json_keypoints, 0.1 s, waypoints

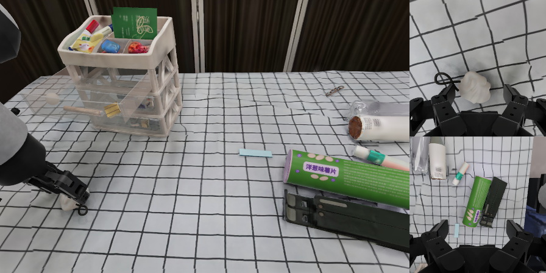R 332 -252 315, -1 0 -100, -100 1 1, 85. L 316 297 32, 20 -7 -98, 31 95 -1, 70. Camera 78 27 378, 74 2 -67, 0 -100 -3
{"right": {"points": [333.0, -251.9, 435.1, 384.7, -252.2, 314.8, 279.8, -250.8, 315.5]}, "left": {"points": [292.1, 306.1, 149.4, 330.2, 340.2, 31.8, 301.9, 254.6, 32.4]}}

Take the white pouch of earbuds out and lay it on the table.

{"left": {"points": [289.0, 308.5, 167.6, 327.2, 342.2, 50.1, 298.8, 257.2, 50.7]}}
